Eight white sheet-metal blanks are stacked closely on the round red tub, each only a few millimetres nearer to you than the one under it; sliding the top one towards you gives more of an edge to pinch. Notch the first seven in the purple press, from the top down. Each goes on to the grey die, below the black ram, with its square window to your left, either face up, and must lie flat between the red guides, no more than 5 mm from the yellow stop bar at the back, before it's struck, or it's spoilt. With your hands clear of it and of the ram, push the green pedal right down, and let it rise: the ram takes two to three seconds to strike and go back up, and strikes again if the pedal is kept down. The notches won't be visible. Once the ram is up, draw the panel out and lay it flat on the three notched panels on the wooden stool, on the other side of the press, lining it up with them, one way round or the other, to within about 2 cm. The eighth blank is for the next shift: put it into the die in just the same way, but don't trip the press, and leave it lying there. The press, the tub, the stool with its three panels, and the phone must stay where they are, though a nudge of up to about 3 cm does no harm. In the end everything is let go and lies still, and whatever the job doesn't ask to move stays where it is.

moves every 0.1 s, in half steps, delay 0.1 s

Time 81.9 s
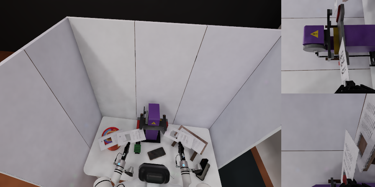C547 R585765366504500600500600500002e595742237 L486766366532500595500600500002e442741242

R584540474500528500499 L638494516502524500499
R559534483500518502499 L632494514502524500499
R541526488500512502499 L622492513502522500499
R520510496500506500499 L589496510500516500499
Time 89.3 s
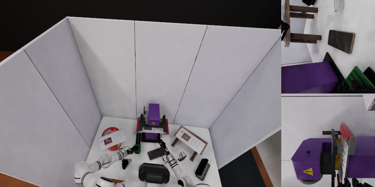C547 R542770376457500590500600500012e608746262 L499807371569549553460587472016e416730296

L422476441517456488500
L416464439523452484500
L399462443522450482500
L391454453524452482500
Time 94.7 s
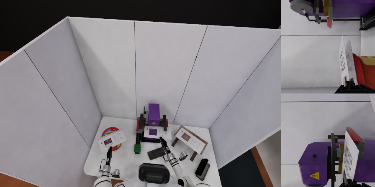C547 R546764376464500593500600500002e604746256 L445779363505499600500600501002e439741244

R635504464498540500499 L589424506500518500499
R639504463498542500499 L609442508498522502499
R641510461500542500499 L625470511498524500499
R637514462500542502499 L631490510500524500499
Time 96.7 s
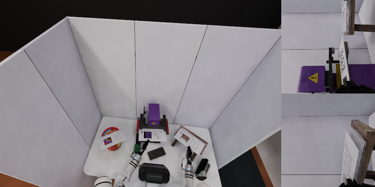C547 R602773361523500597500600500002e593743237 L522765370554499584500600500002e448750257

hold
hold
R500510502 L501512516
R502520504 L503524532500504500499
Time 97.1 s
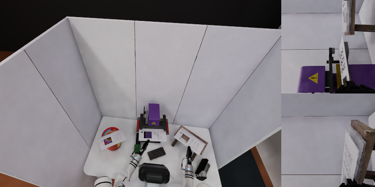C547 R603773361523500597500600500002e594743237 L522766371554499584500600501002e448751260

R500516502500500500514 L502522548
R498504502500500500511 L503512558
R498502500500500500508 L505506560
R498506500 L505500558
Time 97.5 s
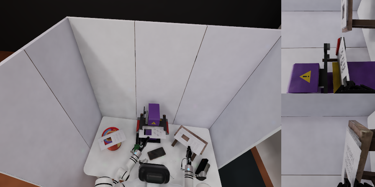C547 R603775361523500597500600500012e594744238 L522770380556500583500600500002e447753269

R495506484 L504498546
R491506469e509488485 L503498532
R489504471e505488486 L502500524
R489498485 L500500522
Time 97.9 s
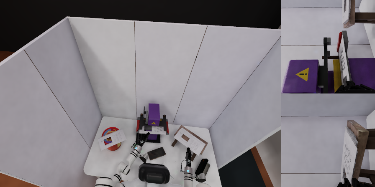C547 R601776358522500597500600500012e594743237 L523770389556499583500600501002e448753277

R477494508 L501500514e492498521
R468492523 L501502506e491498515
R476492528 L498504502498502500518
R492496525 L498504500500502502518
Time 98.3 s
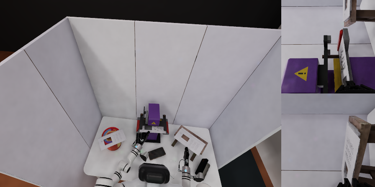C547 R596774360522500597501600500012e592744237 L524770391556499583501600501003e448753281

R506500522 L498504500500500500514
R512500521 L498506500
R516502519e524504518 L486506483
R516504517e526502520 L475504464
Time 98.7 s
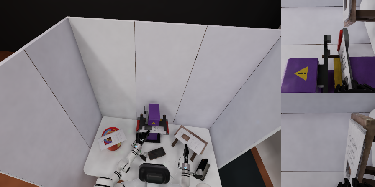C547 R598773364523500597500600500012e591745240 L523769391556499583501600501018e446753280

R509504511 L464512451
R504504504 L459520445
R489506487 L453546448493506509482
R475506470 L450570452487512515482
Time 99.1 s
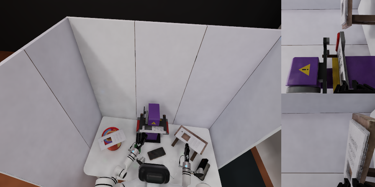C547 R599773366523500597500600500012e594745241 L517772381557500582500600500014e440751274

R450504462498494500500 L449586468478518524491
R432500462500488500500 L454592480471526531500
R410496484500472500500 L455590488469530535500
R396494505498460500500 L453592490469530537500
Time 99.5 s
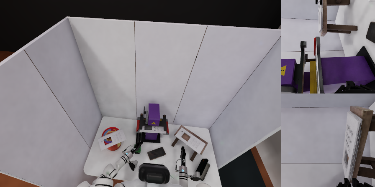C547 R587773359515500599500600500012e594744238 L508789375567523571483597483000e424742281

R386490522500454498500 L457588492473528535500
R380492527500450500500 L459582496477524530500
R380492529500450500500 L476564498488516519500
R380490531500450498500 L488546503497508508500
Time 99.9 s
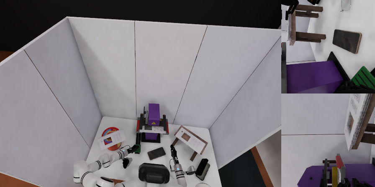C547 R561771364479500598499600500012e604743247 L500808373569551550458586471000e415728303

R397492541500460498500 L500524498
R416494550500470498500 L502506500
R448500545500484498500
R467500537500494500500
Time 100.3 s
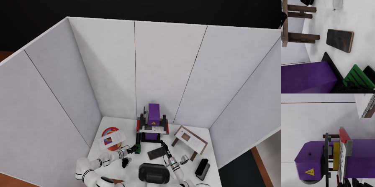C547 R545770372459500591500600500012e610744259 L500811373570552549457585470000e417727306

R488504521e485512511
R495502507
R500506500
R500506500
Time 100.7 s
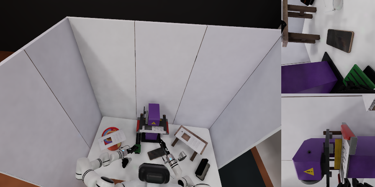C547 R542769376457499590500600501012e608746263 L500811373570552549457585470000e417727306

R500504500
R502504500
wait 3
L500516500
L502534500
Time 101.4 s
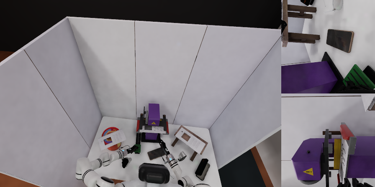C547 R542770376457500590500600500012e608746263 L500812373570552549457585470000e418728306

L502538498
L504534498
L498536496
L498532496
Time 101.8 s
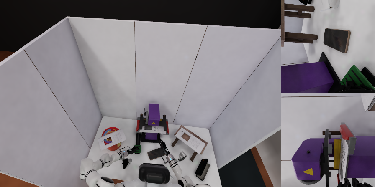C547 R542770376457500590500600500012e608746263 L500817373570551549458586471000e422732306

L498522496
L496514496
L496486496
L496464496
